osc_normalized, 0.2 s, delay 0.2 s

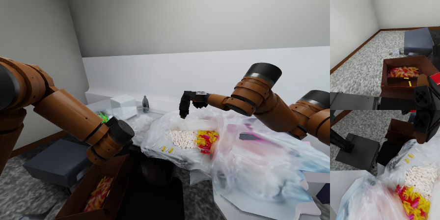R 655 -102 308, -6 32 -95, -91 38 18, 73, tips -94 -69 153, -121 -146 155, -95 -163 153, -37 -90 42, -19 -109 34. L 610 327 116, -18 53 -83, 78 59 21, 33, tips -93 74 148, -106 126 145, -66 124 145, -37 90 42, -19 109 34. Base. Camera 84 -3 570, 93 2 -38, 2 -100 0

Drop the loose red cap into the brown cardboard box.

[0.000, 0.000, 0.000, 0.000, 0.000, 0.000, 0.03, 0.000, 0.000, 0.000, 0.000, 0.000, 0.000, 0.000, 0.000, 0.000, 0.000, 0.000, 0.000, 0.000, 0.000, 0.000, -0.146, 0.236, 0.097, -0.005, -0.111, 0.290, 0.58, 0.000, 0.000, 0.000, 0.000, 0.000, 0.000, 0.000, 0.000, 0.000, 0.000, 0.000, 0.000, 0.000, 0.000, 0.000, 0.000, 0.000, 0.000]
